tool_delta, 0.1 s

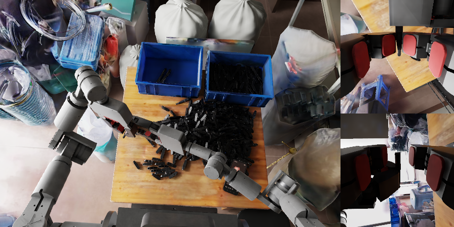R -189 1169 472, -88 17 44, 15 98 -9, 56. L -210 1170 428, 16 98 -8, 86 -18 -48, 3. Camera 1291, 0 91 41, 100 0 0

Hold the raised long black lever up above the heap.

R500500500500500500463 L500501500500500500497
